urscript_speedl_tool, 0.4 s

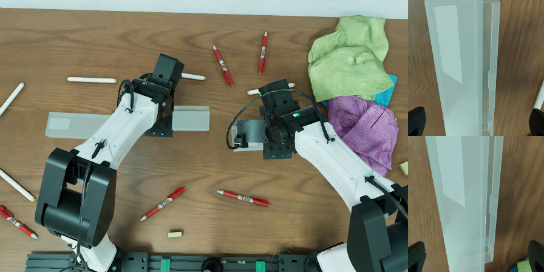R 191 837 292, 4 96 29, -7 -29 95, 82. L -93 836 346, -3 95 30, 3 -30 95, 82. Camera 930, 2 95 32, 100 -2 0

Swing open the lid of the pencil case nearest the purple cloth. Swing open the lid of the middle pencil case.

speedl(in_tool([0.002, -0.026, 0.043, 0.31, -0.01, 0.00]), a=5) # right
rq_move(23) # right
speedl(in_tool([0.006, -0.028, 0.043, 0.33, 0.02, -0.01]), a=5) # left
rq_move(24) # left
